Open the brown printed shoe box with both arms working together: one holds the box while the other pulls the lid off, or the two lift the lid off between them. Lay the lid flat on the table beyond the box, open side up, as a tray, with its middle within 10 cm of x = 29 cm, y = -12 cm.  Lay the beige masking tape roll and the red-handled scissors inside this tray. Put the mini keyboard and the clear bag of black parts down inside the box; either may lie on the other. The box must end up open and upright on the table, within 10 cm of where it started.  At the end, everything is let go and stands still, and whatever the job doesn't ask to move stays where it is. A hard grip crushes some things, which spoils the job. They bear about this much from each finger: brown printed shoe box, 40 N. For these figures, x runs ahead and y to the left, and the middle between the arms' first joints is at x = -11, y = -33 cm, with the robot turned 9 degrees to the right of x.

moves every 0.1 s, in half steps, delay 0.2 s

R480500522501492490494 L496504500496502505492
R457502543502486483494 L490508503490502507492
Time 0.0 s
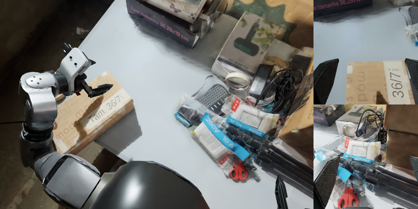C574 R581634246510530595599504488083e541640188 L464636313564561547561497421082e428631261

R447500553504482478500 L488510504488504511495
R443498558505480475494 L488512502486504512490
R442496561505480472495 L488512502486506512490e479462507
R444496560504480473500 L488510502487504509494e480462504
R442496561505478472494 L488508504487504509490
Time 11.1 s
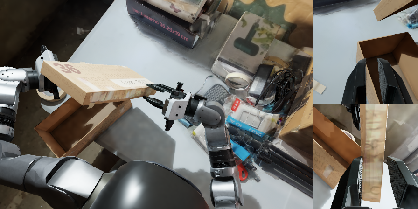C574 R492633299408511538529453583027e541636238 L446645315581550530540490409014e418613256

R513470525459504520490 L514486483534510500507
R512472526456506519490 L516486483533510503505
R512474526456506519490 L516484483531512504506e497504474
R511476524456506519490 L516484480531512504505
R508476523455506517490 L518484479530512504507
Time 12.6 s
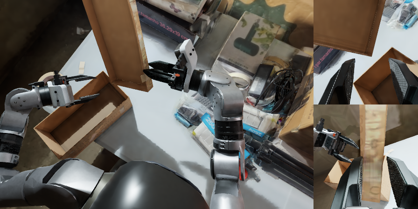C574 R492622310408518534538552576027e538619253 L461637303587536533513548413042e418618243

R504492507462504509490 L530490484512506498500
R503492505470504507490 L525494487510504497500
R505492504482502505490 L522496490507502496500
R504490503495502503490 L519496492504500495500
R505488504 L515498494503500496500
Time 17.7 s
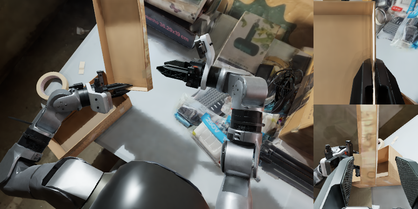C574 R505619309409522534539572558048e543613253 L484638304590528533511559420002e422626249

R558536478511514478500 L519506522471478502499
R558540480512516475500 L518506525469476501499
R545532487510512481500 L515508519475482500499
R551528489512514480500 L513510520473480501499
R559534487513518477500 L516510525470478503499
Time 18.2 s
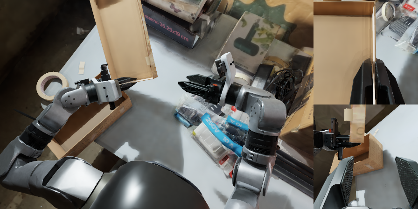C574 R517629303416533544554562557048e551621245 L487637309585534541525543413002e422625253

R548528488509516479500 L515510519474482503499
R549522485513516477507 L514520517471480502499e516510534
R558526480513518477507 L514524522470476503499
R551522481510516481500 L512520518476480502499
R549514478509516479500 L509532513471480504499
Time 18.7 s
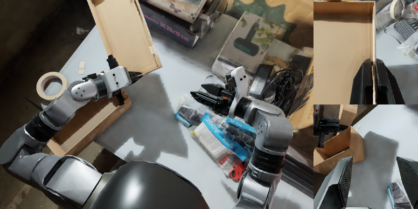C574 R528636299427542555569550553054e555626236 L491638315578541547539527412002e424625260

R555516471508518477500 L511536517470476503499
R548516474504514482500 L511530512476482502499
R545512469499514482507 L506544511475478509499
R550516457494514480507 L509548513475476513499
R545516462493514483505e521494455 L510540510479480511499
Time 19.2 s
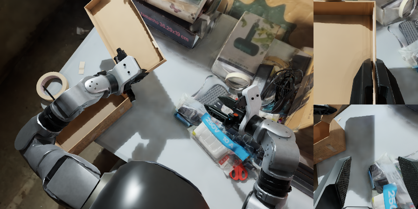C574 R537640293438548562579538548057e558630226 L494644317571551549551512415002e431629268

R543514457491514484505 L506552506476480515499
R537516446491512487500 L504556507477478517499
R535516447491512487500 L507550505478480514499
R539516450492512486500 L506558503479480516499
R542518443490514485500 L509564504479478516499
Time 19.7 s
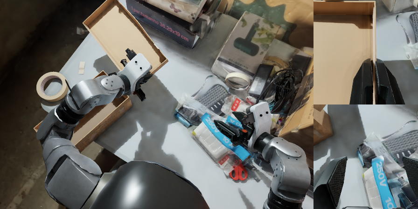C574 R545645282451561563587530538065e562629216 L497652319558564550564503423002e440633273

R543520445490514485500 L511562503481480515499
R540520444491514484507 L508560502480480518499e538510511
R546524441491516482507 L507560505480478518499e536506512
R545524444491516482500 L512554501480482513499
R547522448492514481500e497480440 L511552499488488507499
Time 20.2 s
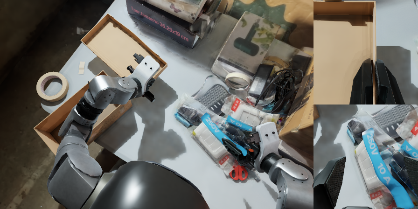C574 R552650269462570560592524529071e562628205 L498665320542577548575500434002e449638274

R551528443492516481500e493478436 L510550501496496505499
R545528444491514484500 L509546504
R543528449493514483507 L506546503
R549530447491514480507 L505542502
R552532445491514480500 L505538504
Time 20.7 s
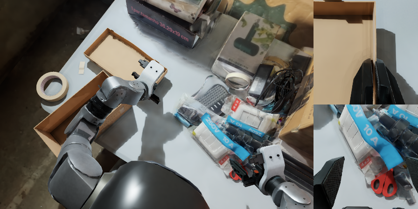C574 R559657257474578557596517520074e560625192 L500675320537581545579498439002e451639274

R540518465496510484500 L503524505
R537514471497510486500 L504512503
R534516470495510487500 L506504499
R534520466493510488500 L505504497
R530518472494508489500 L504504498
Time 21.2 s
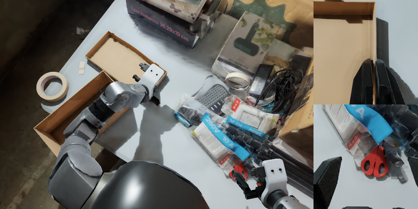C574 R564663248484583554599510514078e557623185 L499680321536581546580499439002e451640273

R528516476494508489500 L504502498
R526514477495508491500 L504502498
R523512476496508493500 L504502498
R523510479496508493500 L504502498
R524510481496508493500
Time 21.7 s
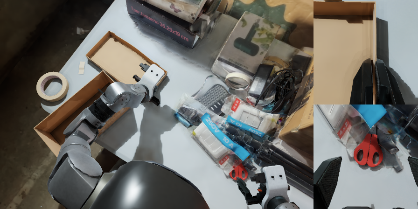C574 R566666245489584553599506512078e555623182 L500680321536581546579500439002e451640273

R523510479494506494500
R521510480494506494500
R518508483494506494500
R517506486497506495500
R516504487497504495500 L501502497498500501524
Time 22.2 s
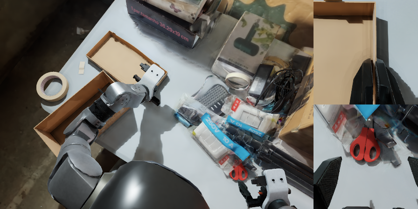C574 R568667243491585552599504510078e555623181 L500680321536581546579500439002e451640273

R514504488498504496500 L501502497498500501524
R516504487495504496500 L500498500500500500517
R516504487495506496500 L499496503
R512504489496504497500 L497496504
R508502494 L499496503
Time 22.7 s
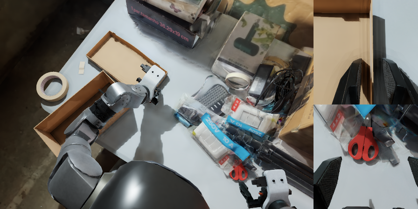C574 R569667242493585552600503509078e554623181 L500681320537581545579499438024e451640273

R505500497 L499496503
R502500499 L499496503
L502496504
hold
hold
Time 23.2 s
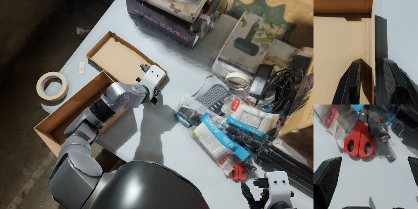C574 R570668241494586551600502508078e554622181 L500681320536581546579500438024e451640273

hold
R497504499503498501500 L501470502
R496508500507496501500 L498440501
R496508500507496501500 L501432497
R495508503510496501494 L487436509501500497500
R494510501510496501494 L474442523504500495500
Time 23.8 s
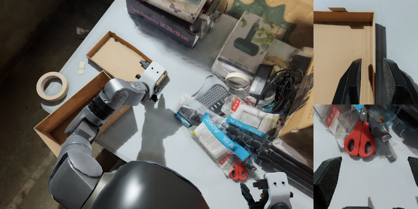C574 R570668241493585553600502509078e553623180 L500673321536581547579500439024e451638275

R494510501508496502500 L472450524504500495500
R494510501508494502495 L468454533506500494500
R492510502508494502495 L465456537508500494500e455456517
R491512500508494502500 L457456546511498494500e449450516
R491512500508496502495 L460460544509498491507
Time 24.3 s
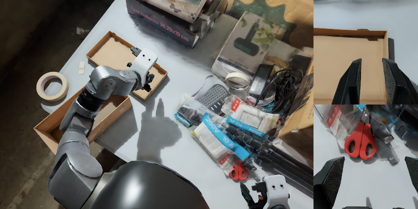C574 R569670241491581558599502512069e551624178 L492661328537577552580502440024e447633278

R491512500508496502495 L462464543506498490507
R489512501508494502500 L453462548508496494500
R490512503510494501500 L446462552511494494500
R489514501511494503500 L443458554511494492500
R489512501508496502500 L447462549511494492500
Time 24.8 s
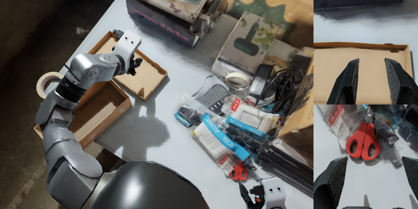C574 R568672241489577562599501516064e549625177 L483653338540572557580502440030e439624280

R488514504508494502500 L435470540511492494505
R487514505509494504500 L425476534511490494505
R488512504506496503500 L439480526509490495500
R488510507508496502500 L440486514503480496500
R487512509511494503500 L426498501495468498500
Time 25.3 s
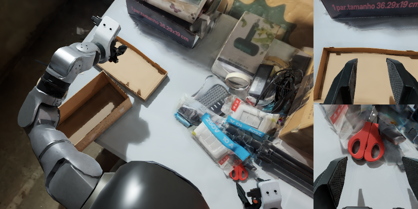C574 R567675241486573566598502519064e547627177 L471647345541566563583502444035e433619278

R489512508509494504500 L433502498493472499500
R489512508508494502500 L439504488493474499500
R488512507508496502500 L434514479491472500500
R486512508508496502500 L429520474491470500500
R489508506506496503500 L433520472492470498506
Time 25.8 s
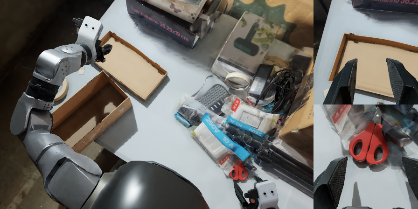C574 R566677242484569570598501522064e546629178 L457650343527570566592501461035e430619274

R491502505 L430522472492470498506
R493500504 L431522469490470499500
R492500506 L431522469490470499500e493524470
R493500504 L427526466490470499500e495522469
R493500504 L425528466489470501500
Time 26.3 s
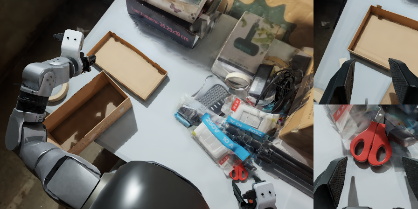C574 R565678243483568571597501523064e545630179 L444655336514575565598498481040e426623267

R495500503 L418526467491470505500
R495500503 L423528467490470503500
L427530466489470501500
L447520477492478502500
L454518477492482502506
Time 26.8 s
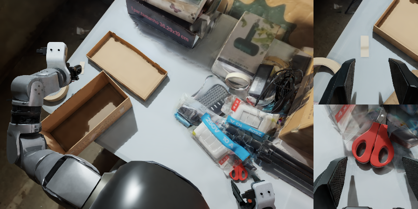C574 R564679243482568571597501524064e545630179 L430661329501579561600497501040e425626261

L456518478492484502506
L457520475491484500500
L461518478492486502500
L465516480494488501500
L470514482495488503500
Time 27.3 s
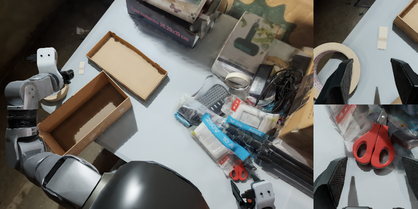C574 R564679243481567571597502524064e545630179 L423664326496581558599497511045e425627259

L472512486495490503500
L475510486495490503500
L475510486495492503500
L475508486496492502500
L476510485496492502500
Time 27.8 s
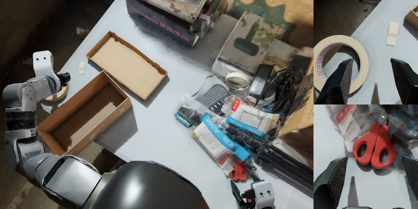C574 R564679243481567571597502524064e545630179 L420666324493582556599498516045e424627258

L480506488496494502500
L485506490496496502500
L485504490
L486504491
L486504491
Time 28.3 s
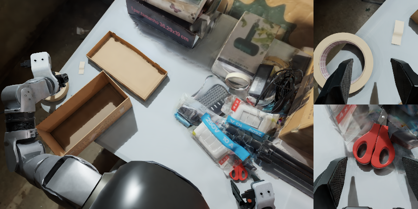C574 R564679243481567571597502524064e545630179 L419666324492583556598497518045e424627258

L490502494
L494500497
L496500500
hold
hold
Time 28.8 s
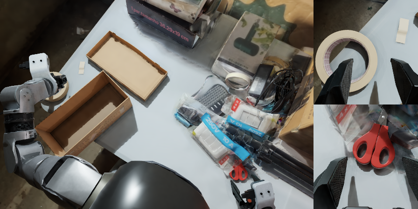C574 R564679243481567571597502524064e545630179 L417667323490583555598499520045e424627257

hold
hold
R501504502 L505518504
R500508504 L509536509
R499512507 L508548511
R500514504 L507556510
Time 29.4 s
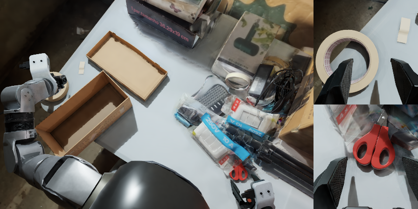C574 R564679244481567572597502524064e545630179 L417669323490583555598499520045e425628258

R500514504496502497500 L503554510
R500514504 L501554511
R500516504 L501536506500500500460
R498514505 L501520502498500501460
R500512500497500499460 L504508500500500500468
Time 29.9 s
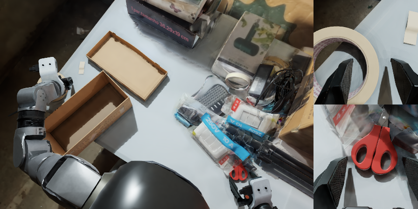C574 R563681246482567572597502523064e545632180 L418679326489583555598500520032e427630259

R501508497497500499460 L507504501499500498484
R501506497499500498460 L506504499499500498484
R503504496499500498460 L506504499499500498484
R503504496497500499460 L506504499
R503504496 L506504499
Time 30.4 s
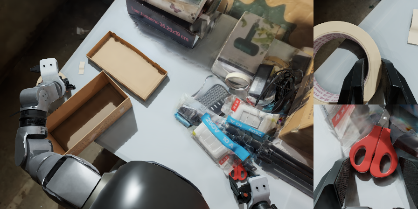C574 R563682246482567572597502523056e545633181 L418679326489583555598500520017e427630260

R503504496 L505504497
R501504497 L504474498
R500504496 L504444498
R500504496 L501436502
R501500486 L495416512505500502490
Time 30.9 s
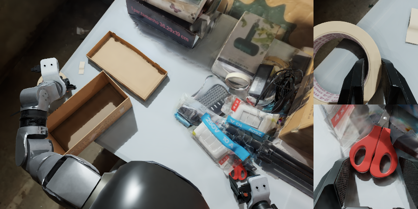C574 R563682246482567572597502523056e545632181 L419678324490585552598499520017e427630260

R502496474 L498412508
R502492474 L497422506
R500488470 L498422505
R501484468 L499414507
R500484475 L498422508
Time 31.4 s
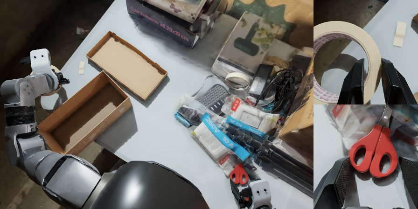C574 R564682242483569570597501523056e544631179 L418664325490585552598500520017e425626261

R500476470507500501490 L498450505
R499472460507500501490 L496478502e485474492
R500460457508498498490 L498486505e483472489
R503454471508498498490 L500486509
R503456485510498497490 L504488512505500497490
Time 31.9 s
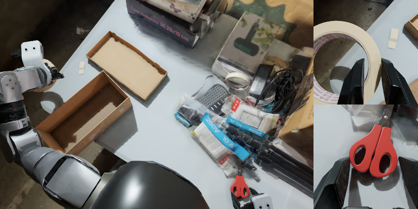C574 R563680231482570569598503522056e541626174 L418655324489585552598501519017e424622263

R502460492508500498490 L498488508
R500462496508500498490 L496490505
R499464498506500499490 L496494505e489480492
R500470500 Le488480491
R501474502
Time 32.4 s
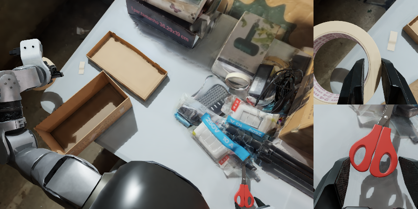C574 R563673227483569570597501522056e539622170 L418654326489583554598500520017e422620262

R500476500 L507502501
R500476500
R500476500 L500502496
R501480502 L496502497
R501486502
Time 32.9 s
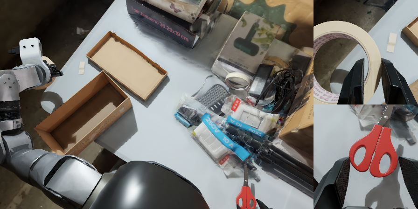C574 R563670227483569570597501522056e539620168 L418654326490583554598499519017e421618262

R499490503
R499490503
R499490503
R499492503
R499494503
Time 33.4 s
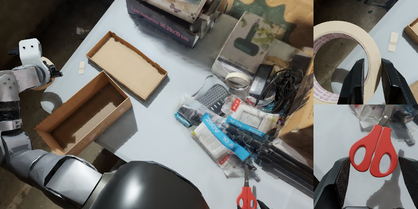C574 R563669227483569571597501522056e539619168 L418654326489583554598500520017e421618261

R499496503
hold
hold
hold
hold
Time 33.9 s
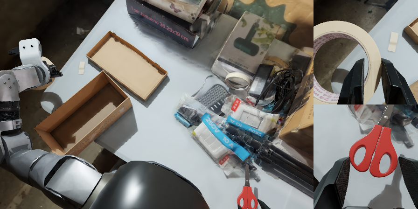C574 R563668227483568572597501522056e539619168 L418654326489583554598500520017e421618262

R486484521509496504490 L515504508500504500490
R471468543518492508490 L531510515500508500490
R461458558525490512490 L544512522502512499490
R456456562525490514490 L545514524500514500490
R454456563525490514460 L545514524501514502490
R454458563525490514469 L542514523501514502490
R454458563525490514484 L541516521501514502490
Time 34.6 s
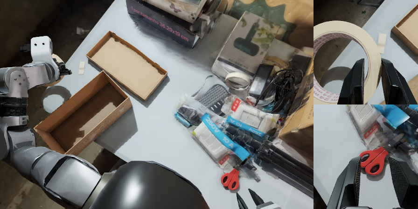C574 R556660238474554580596503529016e539621169 L426656330495583555599498511017e423619265

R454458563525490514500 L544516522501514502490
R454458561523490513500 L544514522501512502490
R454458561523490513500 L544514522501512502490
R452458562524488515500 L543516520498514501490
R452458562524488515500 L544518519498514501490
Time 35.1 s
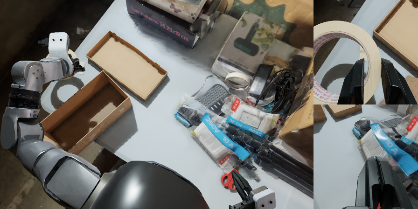C574 R547650251464535586593505537000e541627173 L436658335501583556600499501017e426620270

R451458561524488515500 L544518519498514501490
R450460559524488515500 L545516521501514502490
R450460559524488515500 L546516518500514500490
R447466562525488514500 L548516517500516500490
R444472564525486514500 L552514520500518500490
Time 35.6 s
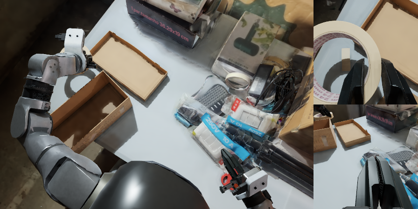C574 R539640264455514588590505544000e543634181 L445661339506583556600499490017e431620275

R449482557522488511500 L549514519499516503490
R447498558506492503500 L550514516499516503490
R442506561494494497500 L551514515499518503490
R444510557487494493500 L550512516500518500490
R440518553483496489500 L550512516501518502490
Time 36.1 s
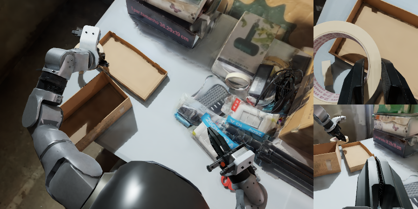C574 R529636278450500587587506549000e543641193 L456664343513583554598499479017e436621280

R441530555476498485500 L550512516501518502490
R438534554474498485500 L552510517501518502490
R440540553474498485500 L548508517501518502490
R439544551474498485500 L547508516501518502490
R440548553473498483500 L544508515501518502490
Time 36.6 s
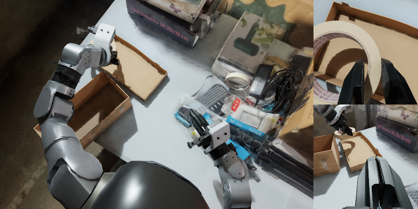C574 R518641290451517585587507549000e544643207 L465667346519584551594499467017e442621284

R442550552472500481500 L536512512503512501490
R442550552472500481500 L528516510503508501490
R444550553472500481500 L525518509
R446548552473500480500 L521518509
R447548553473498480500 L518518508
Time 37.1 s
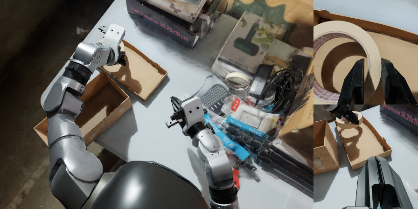C574 R507650301454538580588508547000e540643224 L470671348522584549592499461017e446621286

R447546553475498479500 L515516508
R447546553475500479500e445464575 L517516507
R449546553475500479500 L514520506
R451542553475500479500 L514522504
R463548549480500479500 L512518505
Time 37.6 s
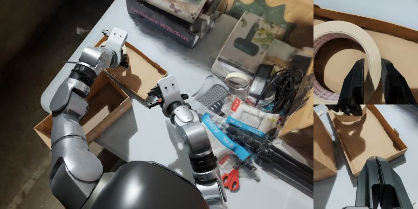C574 R495659313459557571589509545000e530637240 L471676348522584550592499460017e449623286

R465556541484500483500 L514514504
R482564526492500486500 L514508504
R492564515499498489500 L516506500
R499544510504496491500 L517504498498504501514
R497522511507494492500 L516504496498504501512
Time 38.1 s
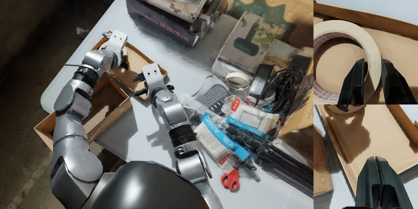C574 R490673320465569563591509541000e521627250 L470679349522583552592500461017e450624286

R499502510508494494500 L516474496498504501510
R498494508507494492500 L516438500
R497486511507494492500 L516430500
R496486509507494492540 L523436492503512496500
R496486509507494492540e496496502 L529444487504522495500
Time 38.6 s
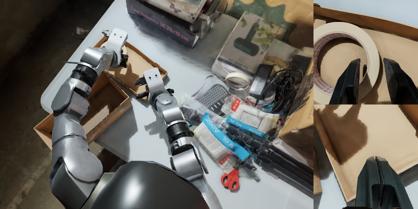C574 R490678320465569563591509541000e519625252 L470673349521584550592501460027e448622286

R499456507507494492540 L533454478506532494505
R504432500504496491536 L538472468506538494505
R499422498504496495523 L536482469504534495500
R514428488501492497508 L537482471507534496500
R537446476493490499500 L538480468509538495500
